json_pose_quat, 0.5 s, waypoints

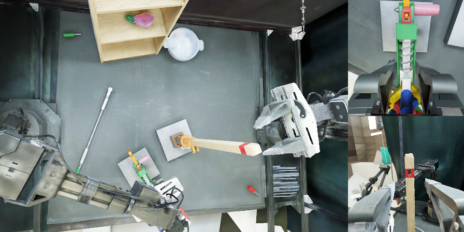R -21 -72 474, -36 90 26, 93 37 0, 44. L -174 86 119, 4 1 -100, 52 -86 1, 26. Camera -4 200 850, 6 -26 -96, -1 -97 26
{"right": {"position": [-0.021, -0.072, 0.474], "rotation": [0.655, -0.341, -0.505, -0.447], "gripper": 0.044}, "left": {"position": [-0.174, 0.086, 0.119], "rotation": [0.002, 0.963, 0.269, 0.018], "gripper": 0.026}}

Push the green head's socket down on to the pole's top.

{"left": {"position": [-0.193, 0.093, 0.126], "rotation": [0.002, 0.895, 0.446, 0.013], "gripper": 0.014}}
